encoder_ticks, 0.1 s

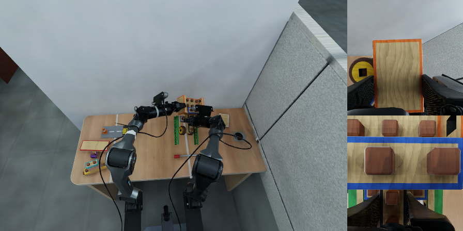R joints -23 89 -60 50 54 -49, 369 -155 168, 55 47 -69, 17 -87 -45, 31. L joints -16 98 -72 -80 47 40, 405 -100 247, 42 -84 -35, -33 -50 80, 63. Camera -173 -37 1026, 56 -3 -83, -4 -100 0
1781,3056,1365,2619,2666,1487,31,1869,3161,1230,1136,2583,2504,63

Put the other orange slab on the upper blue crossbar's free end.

1785,3055,1364,2620,2673,1487,0,1869,3164,1228,1138,2585,2503,22
